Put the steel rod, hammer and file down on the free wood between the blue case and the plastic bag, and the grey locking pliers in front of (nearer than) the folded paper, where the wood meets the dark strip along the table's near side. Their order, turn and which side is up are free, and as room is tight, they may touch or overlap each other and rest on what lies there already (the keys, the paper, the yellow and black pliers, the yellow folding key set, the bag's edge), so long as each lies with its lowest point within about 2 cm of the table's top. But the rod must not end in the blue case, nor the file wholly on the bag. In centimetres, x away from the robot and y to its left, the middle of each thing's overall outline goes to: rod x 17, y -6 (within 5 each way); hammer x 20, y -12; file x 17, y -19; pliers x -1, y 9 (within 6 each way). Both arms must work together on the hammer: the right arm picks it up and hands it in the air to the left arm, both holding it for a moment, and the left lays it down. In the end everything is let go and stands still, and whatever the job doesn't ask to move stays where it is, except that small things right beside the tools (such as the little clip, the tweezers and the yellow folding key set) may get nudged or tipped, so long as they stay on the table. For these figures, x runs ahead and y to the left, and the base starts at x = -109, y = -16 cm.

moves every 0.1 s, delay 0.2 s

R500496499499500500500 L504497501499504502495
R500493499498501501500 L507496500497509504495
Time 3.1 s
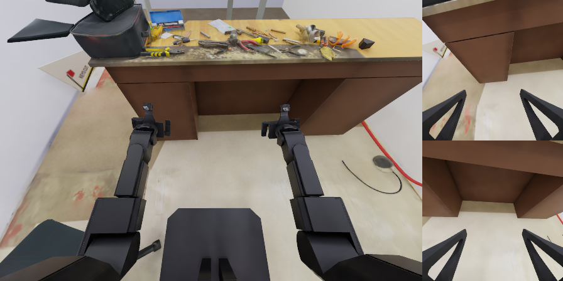C560 R574630349508554584599485500099e580607231 L439628350492551585599514501099e432606232

R499482499496501502493 L515489502496517507490
R499474499495502502493 L520478505497524510494
R500465501496502502492 L524470508497528511491
R499461504496502503500 L526470508496530512494
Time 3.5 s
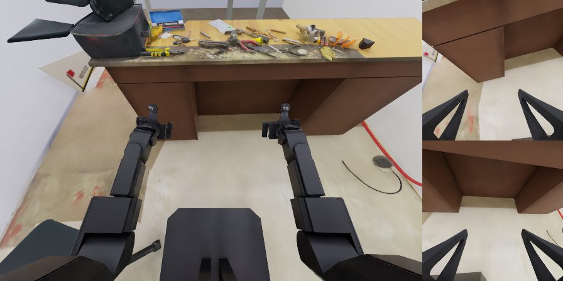C560 R574629346509563577599486500092e580607232 L446627349507557582595521478088e426603235

R499460505497502503493 L526472508496530512490
R499462503496502503500 L526473507496529512494
R499463502495502503494 L526475506496529512490
R499462503496502503500 L526478506495529512494
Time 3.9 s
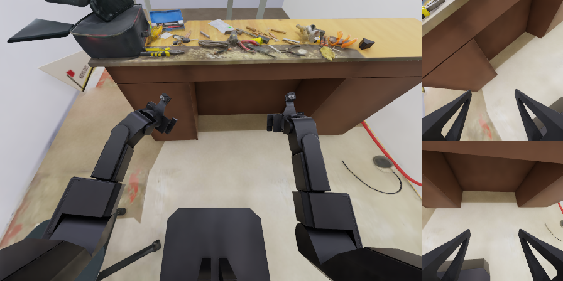C560 R574619345509572569599489498083e580606237 L459617351530566569573531438076e414595248

R498462503496502503494 L522482507494529513490
R498464502496502503500 L521484508493528513494
R498464502496502503493 L520483508493527513490
R498465501495502503500 L521483508493527512494
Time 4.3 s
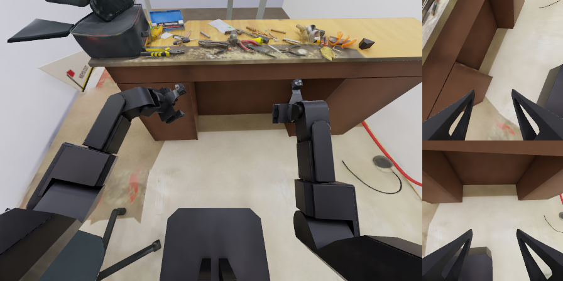C560 R574609344509579561600491497077e581604243 L471608351545574550538535414065e410585264

R497464502496502503494 L522484507492527512491
R497465502496502504500 L526485508492528512494
R513467497493499492493e627384553 L527485508493528512490
R512466496492500494495e583388550 L526484508492527512494
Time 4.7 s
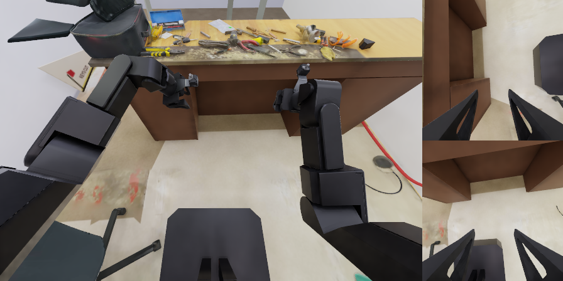C560 R569598344501585553600504492069e590595254 L481600352546586523492530405053e414569285

R501467496492499497494 L527483507492527512491e537419551
R500467498494498497500 L525483509493526513494e544394548
R497472497493500501500e513438524 L514481508495527517493
R502472497494501499500e511441519 L512481510496527518500e578395523
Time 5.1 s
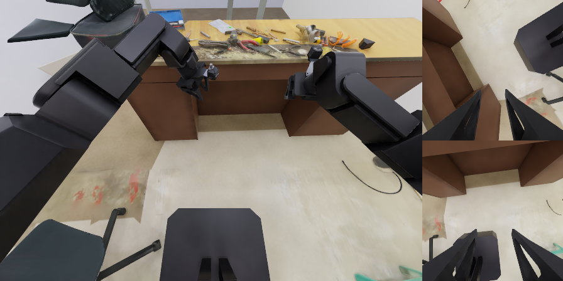C560 R572585342503591541600501491059e622556272 L498593352539592493446516417039e433541305

R505475500497501498500 L516487504497522514500e575424511
R502484499498500499500 L504492506499517514500e562448502
R501494498 L490496510501507510500
R502498498 L489500509502499504500
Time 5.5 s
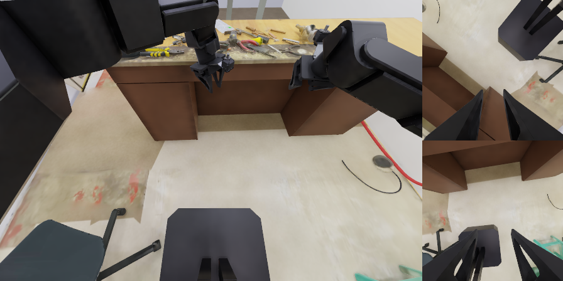C560 R571577342503594535599500490059e625541278 L506587352520596478421502439037e452513313

R503496500 L489501506500497501500
R501497500 L492501504
R502497500 L493502504
R501497500 L494502504
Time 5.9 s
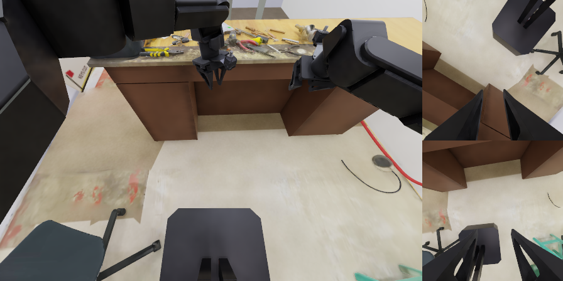C560 R571577341504594534599500490059e625539279 L505586354517596479420501440037e459508313

R502497500 L495500503
L496500502
L497500501
hold
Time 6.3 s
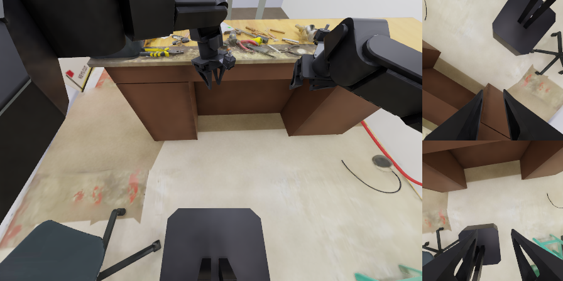C560 R572576341504594534599500490059e625539279 L504586354517596479421501439037e459508313

hold
hold
hold
hold
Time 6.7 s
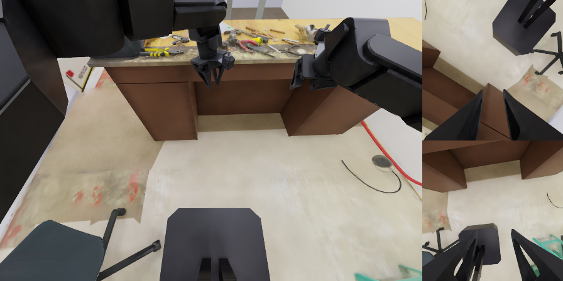C560 R572576341504594534599500490059e625539279 L503586355517596479421500439037e458508313

B505500501
B510500502
B515500501
B519500501
B520500501
B521500501
B521500501
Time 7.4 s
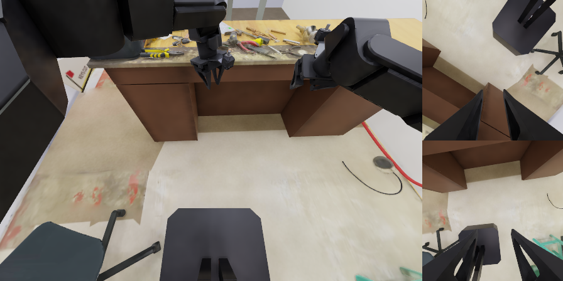C560 R571578344504594534600500490059e625540281 L502588357517596479421500438037e457509314

B521500501
B521500501
B521500501
B520500501
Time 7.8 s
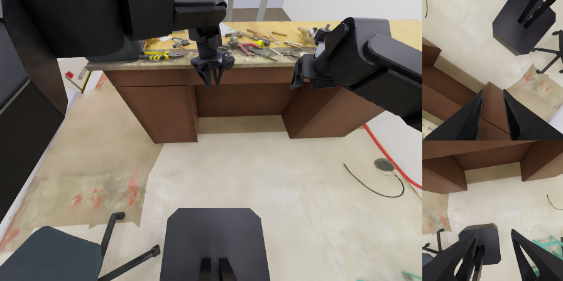C560 R570578340504594534600500490059e624540277 L501588353517596479421500438037e456509311

B520500501
B520500501
B520500501
B521501501
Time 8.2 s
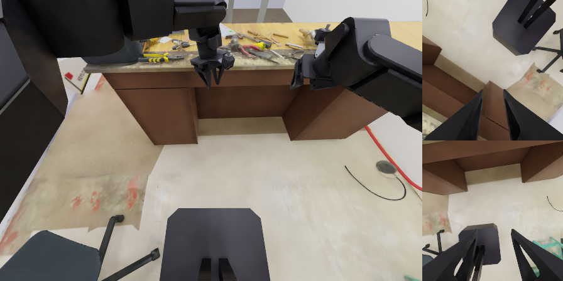C560 R572577343504594534600500490059e626540281 L504587356517596479421500438037e459509314

B521501501
B521501501
B521501501
B521501501
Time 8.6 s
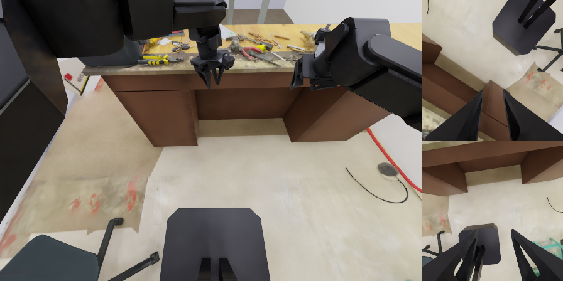C561 R570578343503594534600500492059e625541282 L501588355517596480423500437037e457510312

B521501501
B520501501
B520501501
B520501501
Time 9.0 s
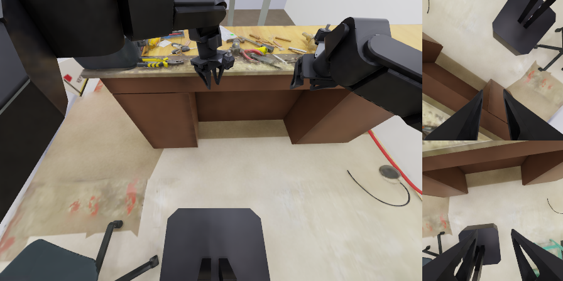C560 R571575343504594534600500491059e625538280 L502585355517596479422500438036e457507313

B520501501
B521501501
B521501501
B521501501
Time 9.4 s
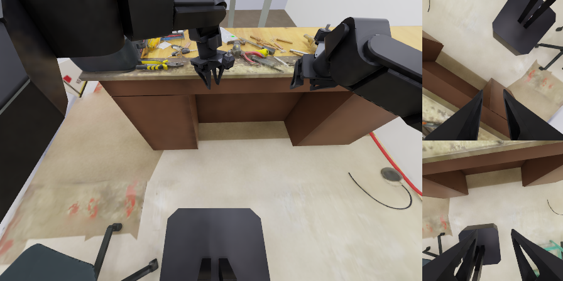C560 R573576342504594534599500490059e626538279 L504586355517596479421500439036e459507313

B521502501
B521502501
B521502501
B521501501
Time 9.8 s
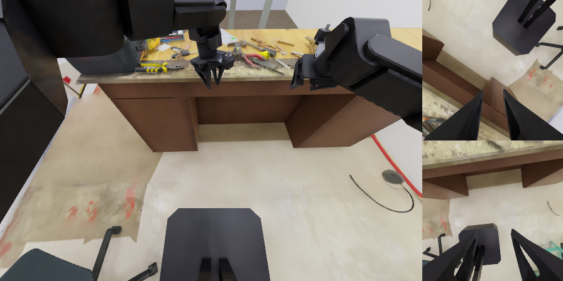C560 R573577341504594534600500490059e626540278 L504587354517596479421500438036e459509312

B521501501
B520501501
B520501500
B520501501
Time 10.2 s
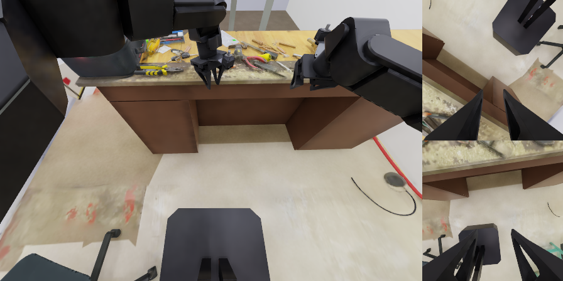C560 R572578342504594534599500490059e625540279 L503588356517596479421500439036e458509314

B520502501
B521502501
B521502501
B521501501
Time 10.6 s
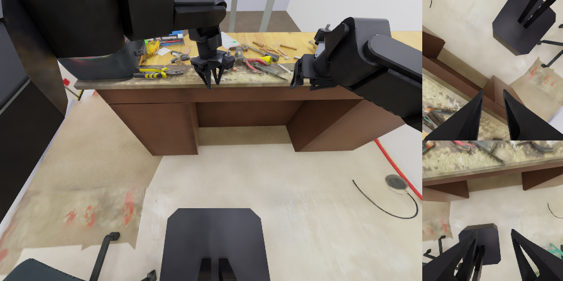C560 R571576345504594534599500490059e624539282 L502586358517596479421500439036e457508316

B521501501
B521501501
B521501501
B521501501
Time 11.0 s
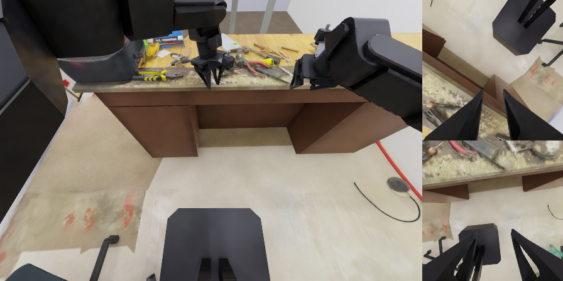C560 R572578346504594534600500490059e626540283 L503588358517596479421500438036e458509316

B520502501
B520502501
B520502501
B521501501
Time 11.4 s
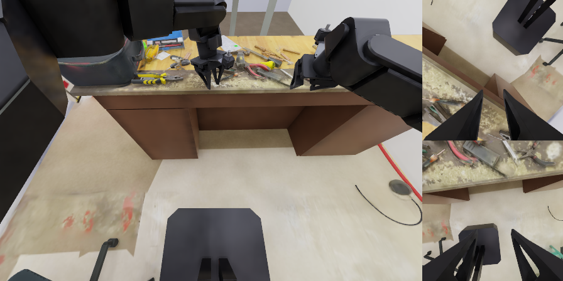C561 R570573339504594534599500488059e622536276 L501583354516596479420500440036e456505312

B521501501
B521501501
B521501501
B521501501
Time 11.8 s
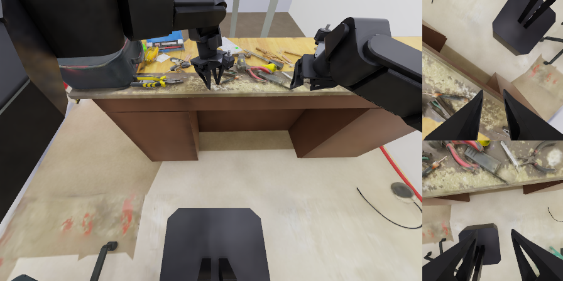C560 R569574342504594534600500490059e623537279 L500584355517596479421500438036e455506312

B521501501
B520502500
B520502501
B520502501
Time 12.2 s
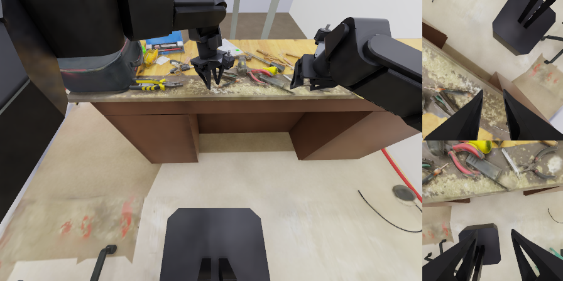C559 R572574346504594534600500490059e626536283 L503584359517596479421500438036e459505316

B521501501
B521501501
B521501501
B521501501
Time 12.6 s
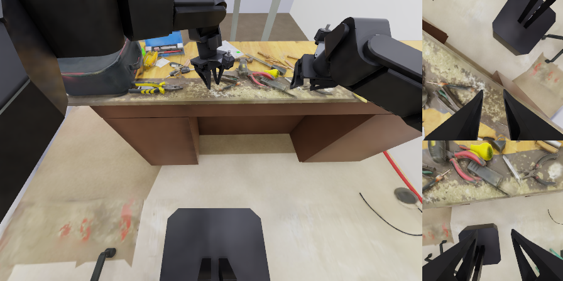C560 R570578345504594534600500490059e624540283 L501588358517596479422500438036e457509316

B521501501
B521502501
B521502501
B520502500
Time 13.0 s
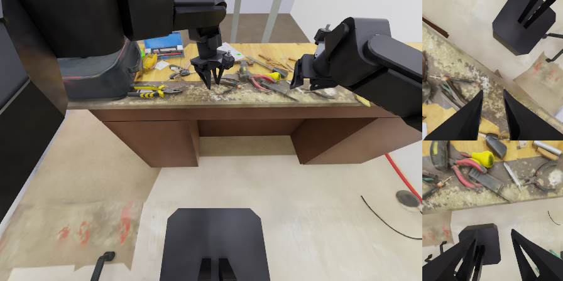C560 R572577343503594534600500491059e626539281 L503587355517596479422500438036e459508313

B520501501
B520501501
B520501501
B521501501
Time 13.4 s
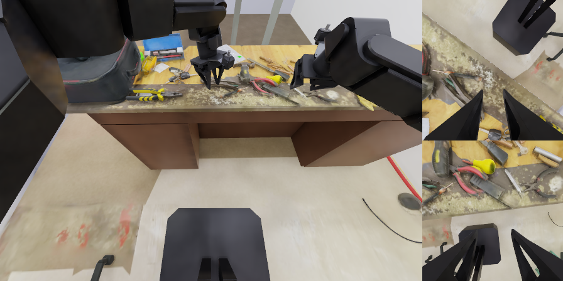C561 R569577341503594534600500492059e623539279 L500587353517596480422500437036e456508310

B521502500
B521502501
B521502501
B521501501
